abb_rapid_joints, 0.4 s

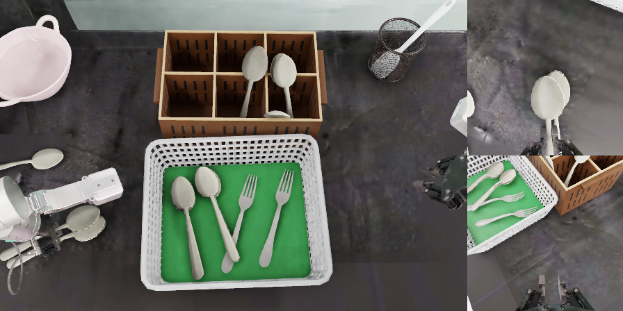R joints 69 78 -82 -96 49 23 45, 441 -278 163, 30 57 -76, 88 -47 0, 18. L joints -98 63 128 -106 -50 50 -15, 380 320 49, 20 2 -98, -87 -46 -18, 7. Camera 152 4 873, 41 2 -91, 2 -100 -1
T_ROB_R: MoveAbsJ [69.4,78.2,-82.5,-96.2,49.4,23.1,45.2], vmax, fine, tool0;
T_ROB_R: g_MoveTo 17.9;
T_ROB_L: MoveAbsJ [-97.6,62.7,127.9,-106.3,-50.4,50.1,-14.8], vmax, fine, tool0;
T_ROB_L: g_MoveTo 7.2;

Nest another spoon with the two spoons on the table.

T_ROB_R: g_MoveTo 18.9;
T_ROB_L: MoveAbsJ [-95.2,62.5,127.6,-106.4,-51.3,49.4,-12.2], vmax, fine, tool0;
T_ROB_L: g_MoveTo 0.0;
